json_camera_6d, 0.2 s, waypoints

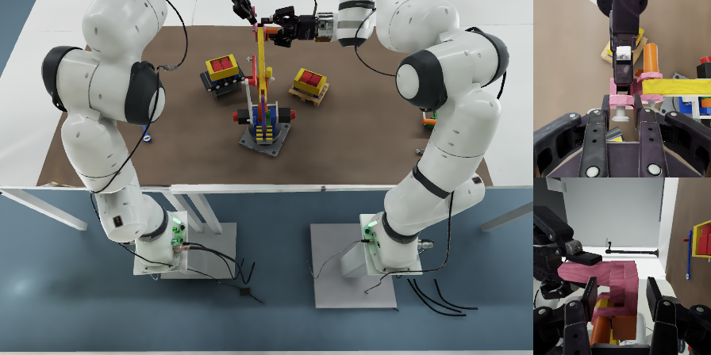R -8 -488 993, -100 2 -2, -1 42 91, 52. L -45 -506 959, 49 39 78, 2 89 -46, 27. Camera 982, -2 -42 -91
{"right": {"position": [-0.008, -0.488, 0.993], "rotation": [-0.027, -0.907, 0.420, -0.012, 0.420, 0.907], "gripper": 0.052}, "left": {"position": [-0.045, -0.506, 0.959], "rotation": [0.870, -0.247, -0.427, 0.023, 0.885, -0.465], "gripper": 0.027}}

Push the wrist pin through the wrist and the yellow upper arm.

{"right": {"position": [-0.014, -0.489, 0.995], "rotation": [-0.024, -0.907, 0.421, -0.007, 0.422, 0.907], "gripper": 0.052}, "left": {"position": [-0.045, -0.506, 0.959], "rotation": [0.870, -0.247, -0.427, 0.022, 0.884, -0.466], "gripper": 0.000}}
